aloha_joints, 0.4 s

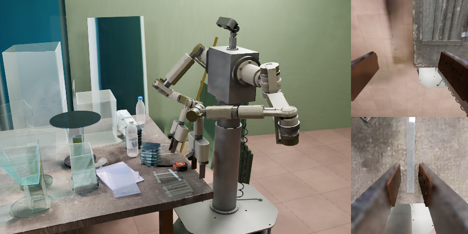R joints -50 79 -107 -159 -96 -87, 329 -73 27, 33 -1 -94, -2 -100 0, 25. L joints 12 24 -109 98 -82 136, 371 402 139, -1 0 -100, 0 -100 0, 84. Camera 945 1676 913, -32 -88 -34, -94 34 0
[0.203, 0.418, -1.907, 1.704, -1.425, 2.379, 1.00, -0.870, 1.375, -1.872, -2.779, -1.674, -1.515, 0.29]

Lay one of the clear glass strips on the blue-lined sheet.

[0.204, 0.421, -1.911, 1.706, -1.425, 2.372, 1.00, -0.883, 1.376, -1.857, -2.792, -1.665, -1.519, 0.31]
